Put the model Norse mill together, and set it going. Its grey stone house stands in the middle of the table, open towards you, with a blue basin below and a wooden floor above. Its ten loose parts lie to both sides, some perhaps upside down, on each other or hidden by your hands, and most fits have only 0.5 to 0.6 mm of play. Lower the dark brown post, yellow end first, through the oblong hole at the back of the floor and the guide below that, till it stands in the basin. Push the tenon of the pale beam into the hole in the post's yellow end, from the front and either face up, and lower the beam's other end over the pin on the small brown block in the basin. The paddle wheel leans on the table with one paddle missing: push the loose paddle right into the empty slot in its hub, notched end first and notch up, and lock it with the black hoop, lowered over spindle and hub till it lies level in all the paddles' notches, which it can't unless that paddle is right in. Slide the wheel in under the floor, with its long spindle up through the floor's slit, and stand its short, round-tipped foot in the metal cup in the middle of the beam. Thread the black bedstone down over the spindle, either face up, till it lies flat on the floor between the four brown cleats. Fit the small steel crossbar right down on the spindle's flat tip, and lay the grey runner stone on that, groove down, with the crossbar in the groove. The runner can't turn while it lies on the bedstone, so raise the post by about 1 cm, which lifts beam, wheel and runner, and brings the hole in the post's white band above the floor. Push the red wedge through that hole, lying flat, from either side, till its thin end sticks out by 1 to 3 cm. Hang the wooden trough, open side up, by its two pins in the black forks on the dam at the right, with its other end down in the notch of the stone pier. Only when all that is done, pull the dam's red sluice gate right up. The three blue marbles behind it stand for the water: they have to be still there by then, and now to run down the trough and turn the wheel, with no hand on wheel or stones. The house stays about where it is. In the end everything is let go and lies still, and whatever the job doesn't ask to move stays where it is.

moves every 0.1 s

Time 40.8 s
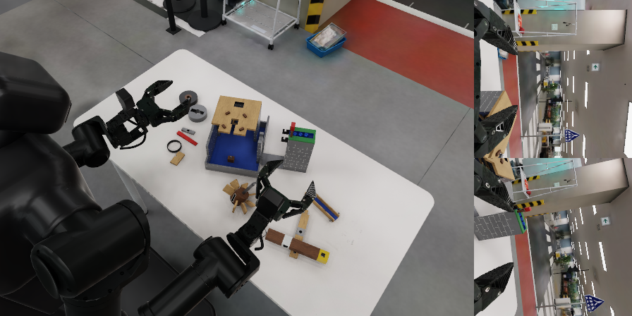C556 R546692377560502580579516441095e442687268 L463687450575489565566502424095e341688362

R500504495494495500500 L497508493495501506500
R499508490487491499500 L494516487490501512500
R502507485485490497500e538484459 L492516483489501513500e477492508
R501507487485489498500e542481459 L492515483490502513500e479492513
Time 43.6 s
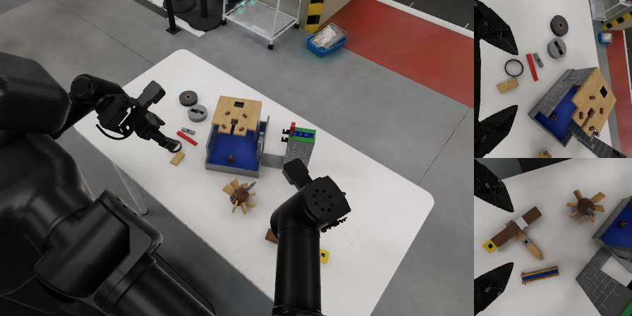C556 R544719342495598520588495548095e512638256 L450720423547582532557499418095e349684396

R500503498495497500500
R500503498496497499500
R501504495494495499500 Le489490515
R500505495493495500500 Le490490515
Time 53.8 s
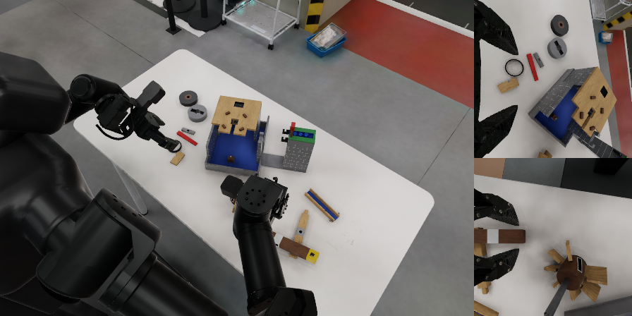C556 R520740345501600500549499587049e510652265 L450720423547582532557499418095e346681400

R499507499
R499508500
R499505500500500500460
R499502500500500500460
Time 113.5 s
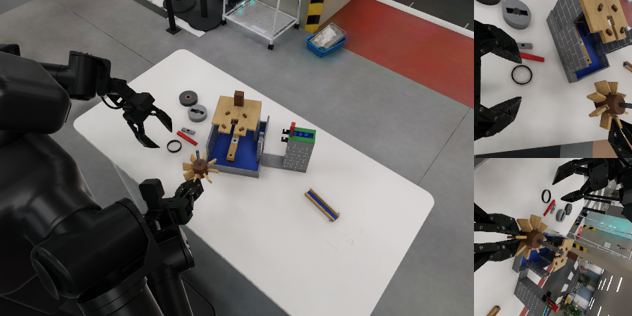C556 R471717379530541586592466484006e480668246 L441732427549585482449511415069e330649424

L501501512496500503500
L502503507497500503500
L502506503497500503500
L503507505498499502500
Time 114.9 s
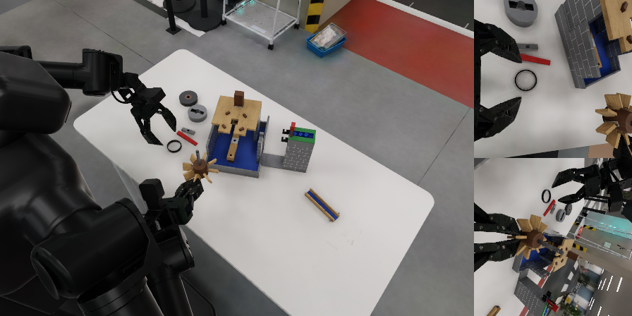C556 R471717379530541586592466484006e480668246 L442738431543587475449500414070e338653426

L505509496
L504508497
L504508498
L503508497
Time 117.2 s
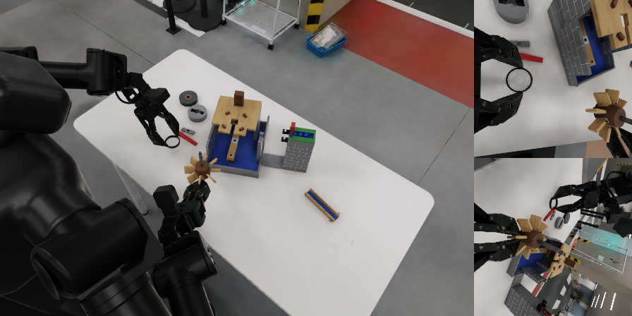C556 R474718379514540591594467500006e490658244 L446733427541587472447498415052e341654427

R516505496499489499495 L512463492501506499490
R515505497499489499495 L515465490501506499490
R515504497500489498495 L518467486500506498490
R514504497500489499495 L518469482500507498490
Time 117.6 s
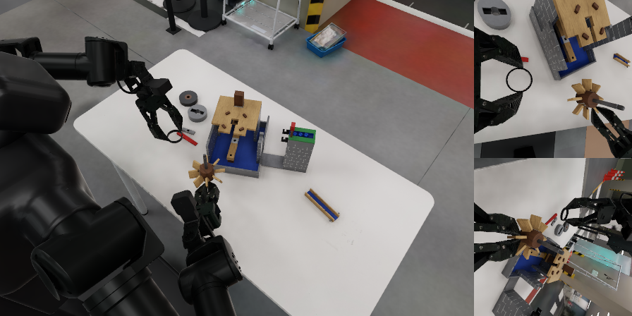C556 R479719378501540592593466514006e496651244 L450722423540586469442498419052e344651429

R515505496500489499495 L519472481500506499490
R515505497500490499495 L521474479501505499490
R515505497499490499495 L522474478501505499490
R510502498500494500495 L514483486500504499490
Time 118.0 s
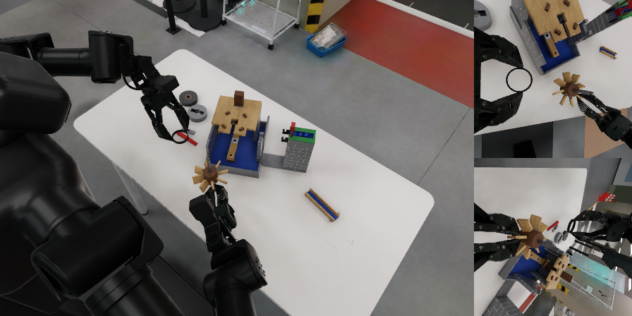C556 R484721376486540590589466529006e500648245 L457711415537586466436498424052e353650432

R507500500 L515484486500504498490
L518482481500504499490
L522477475500505499490
L515484484501504499490
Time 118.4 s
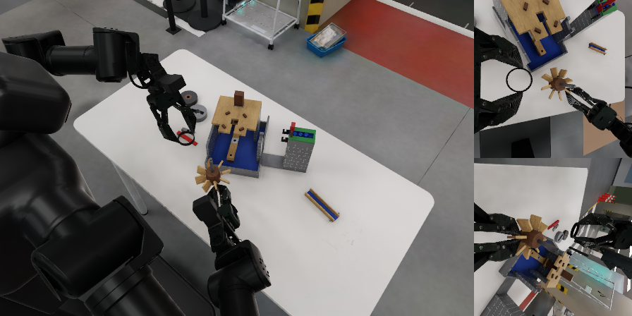C556 R485721376485540590589466530006e500648246 L463704407536586464432498427052e361650433

L515484484501504499490
L518481481500504499490
L522477476500505498490
L514485485500504499490
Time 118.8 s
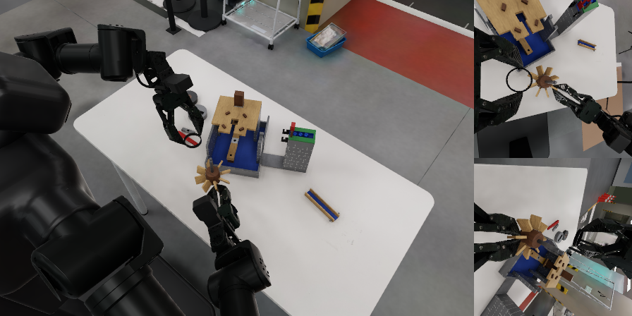C556 R485721376485540590589466530006e500648246 L470698400535586462428499430052e370649433

L514485484500504500490
L518482480500504500490
L522478475500506499490
L514486486501504499490
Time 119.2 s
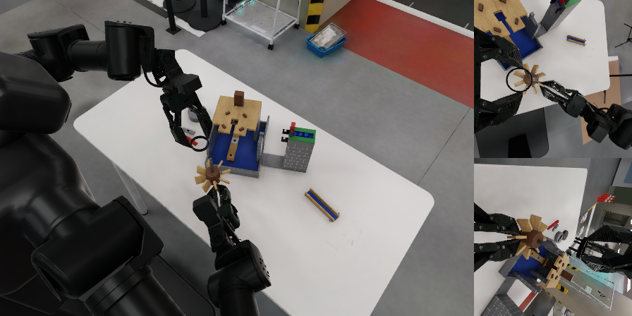C556 R485721376485540590589466530006e500648246 L476691392533586460424498435052e380646433

L515494484501506499490
L520498476500510499490
L518497479500509499490
L510512491500505500490
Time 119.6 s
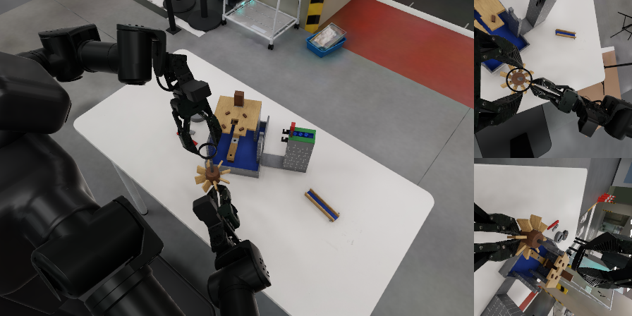C556 R485721376485540590589466530006e500648246 L482691385529585457418499443052e387645431

L507526495500503500490
L502534495
L500530496
L499524498
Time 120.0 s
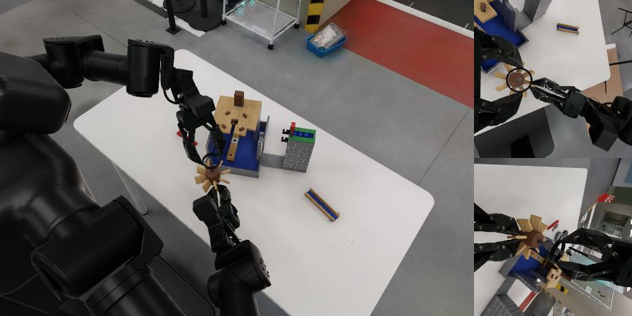C556 R485721376485540590589466530006e500648246 L483702384528585456417499444052e387649429

L500514499
L500511500
L501511500
L500512499
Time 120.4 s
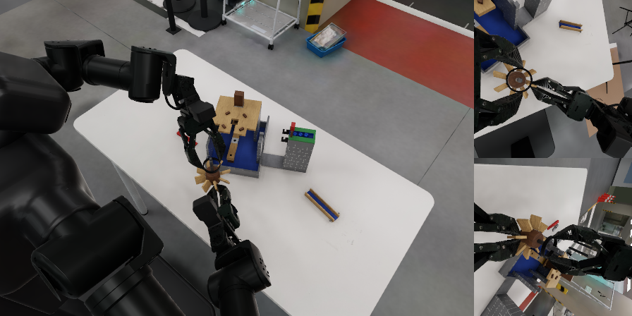C556 R485721376485540590589466530006e500648246 L483707384528585456417499444052e386651428

L500510500
L500509500
L500508500
L500508500
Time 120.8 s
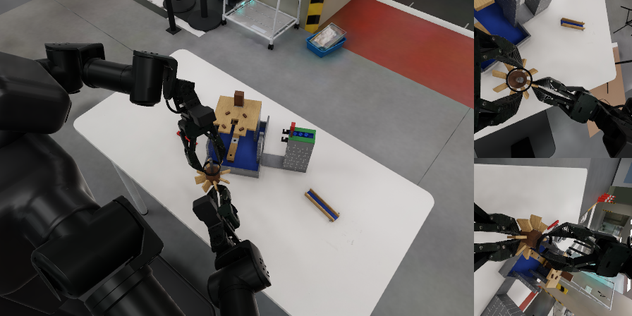C556 R485721376485540590589466530006e500648246 L483710384528585456417499444052e385653428

L501508500
L500506500
L500502500
hold
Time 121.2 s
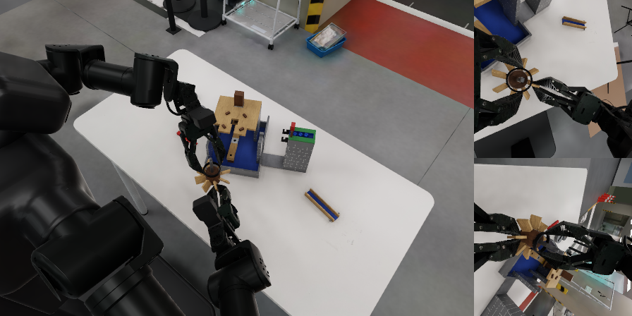C556 R485721376485540590589466530006e500648246 L483712384528585456417499444052e385653427

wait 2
L500501501502501500490
L500501502503501500490
L500502501
L500504499
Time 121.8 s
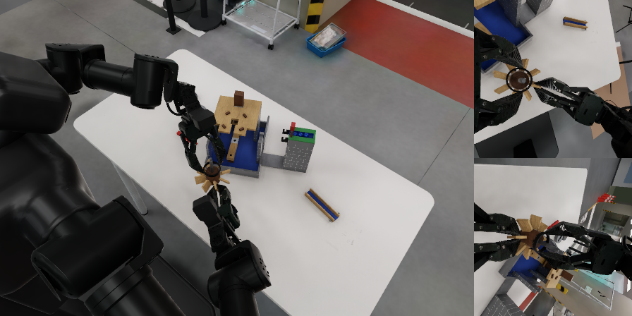C556 R485721376485540590589466530006e500648246 L483713385528586458417500445052e385653428

L500504499
L499504499
L500502500
L500502499
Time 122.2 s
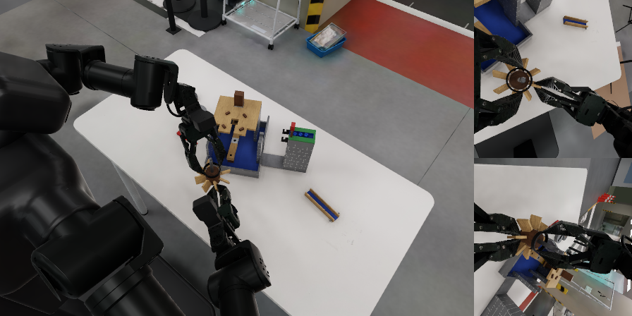C556 R485721376485540590589466530006e500648246 L483714385528586458416500445052e385653427

L500502500
L500502500
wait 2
L500502499
L500502499
hold
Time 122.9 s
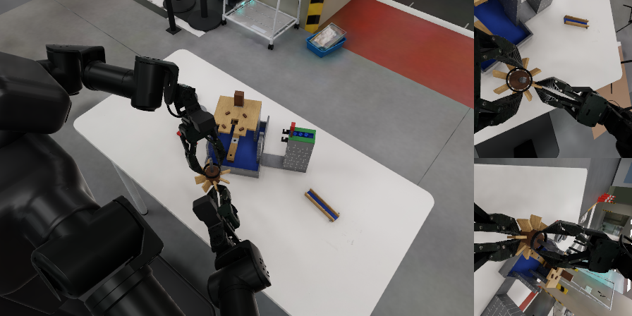C556 R485721376485540590589466530006e500648246 L483715385528587458416500445052e385654427

hold
L500501499
L500502499
L500503500
L501503500
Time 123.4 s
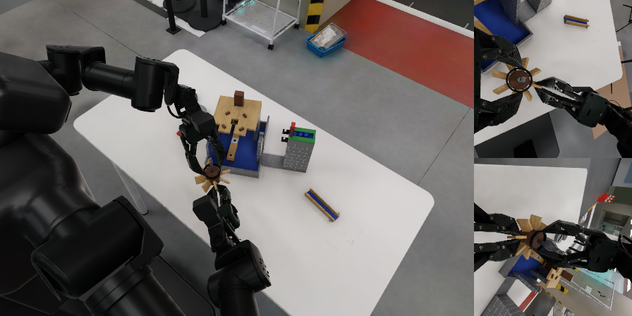C556 R485721376485540590589466530006e500648246 L483715385528586458416500445052e385654427

L500503500
L500503499
L500504500
L500504500
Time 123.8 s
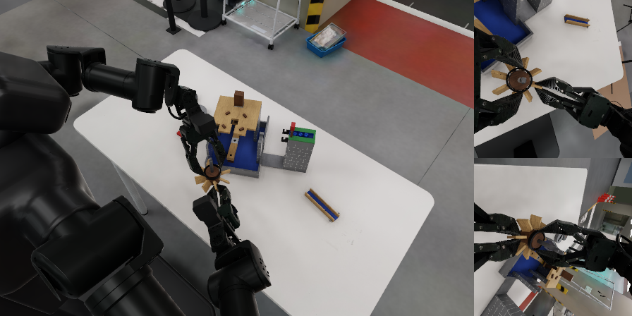C556 R485721376485540590589466530006e500648246 L483717385528586458416500445052e385654427

L500504500
L500504500
L500504500
L500503500
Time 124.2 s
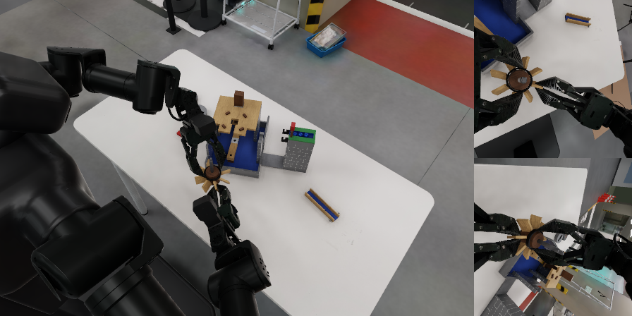C556 R485721376485540590589466530006e500648246 L483718384528586458416500445052e385655427

hold
hold
hold
hold
L500500500500500500516
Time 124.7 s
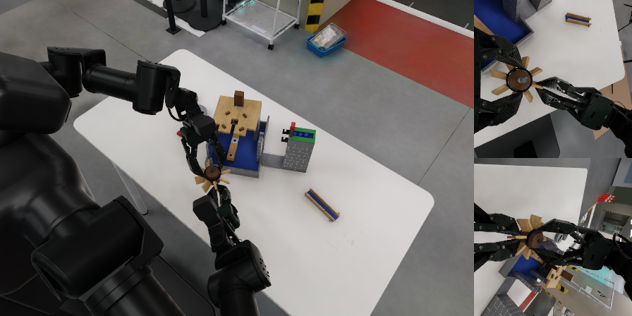C556 R485721376485540590589466530006e500648246 L483718384528586458416500445052e385655426

L500500500500500500516
L500500500500500500514
L500500500500500500506
hold
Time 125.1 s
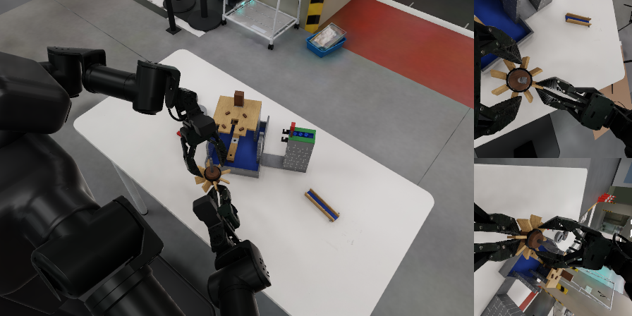C556 R485721376485540590589466530006e500648246 L483718384528586458416500445067e385655427

hold
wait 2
L498485503
L496471506
L499476508
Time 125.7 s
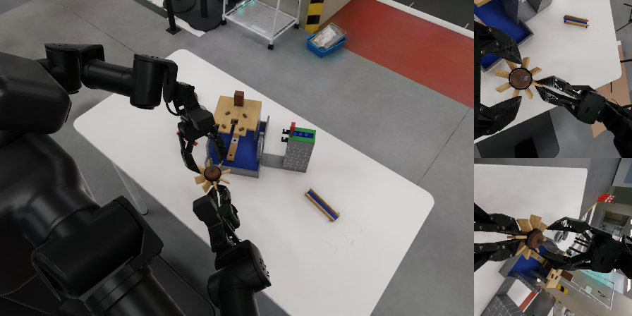C556 R485721376485540590589466530006e500648246 L482712385527586458416500445067e385652428

L498477509
L493471510
L496465513
L494469518500498499500
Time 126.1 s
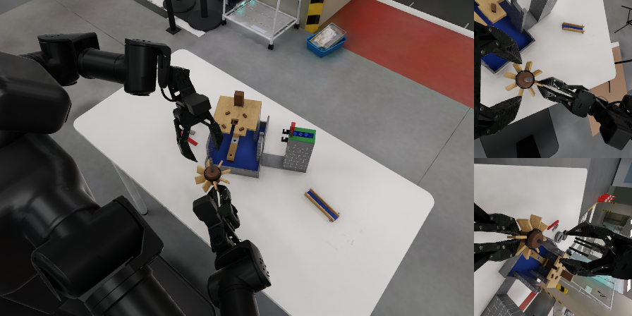C556 R485721376485540590589466530006e500648246 L480703388527586458416500445067e383648431

L491472523500496500500
L492479521501495500500
R505491509 L493494523501493499500
R510482517 L491507529500490500500
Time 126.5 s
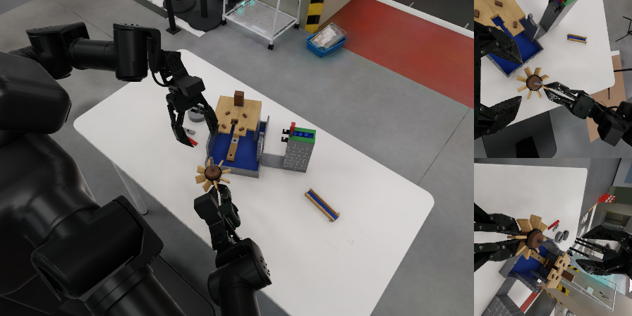C556 R486720378485541590589467530006e501648246 L477696398531587461421500438067e378645434

R514474524 L488513533499488501500
R509483516 L492507520499492500500
R510493518 L492508521500492500505
R513501523 L491511527500490500505
